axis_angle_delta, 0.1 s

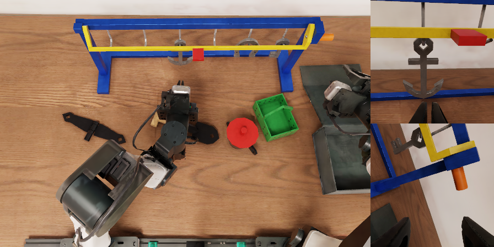R 398 -343 235, 90 29 -31, 40 -30 87, 46. L 407 42 168, 100 -9 -3, -9 -100 4, 4. Camera 42 35 898, 34 -1 -94, 0 -100 0

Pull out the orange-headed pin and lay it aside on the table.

right position: 3.9 -1.0 2.5; rotation: -0.79 -0.49 0.37 19.7
left position: 2.2 -3.0 1.0; rotation: 0.42 -0.81 -0.41 3.9; gripper: 0.3
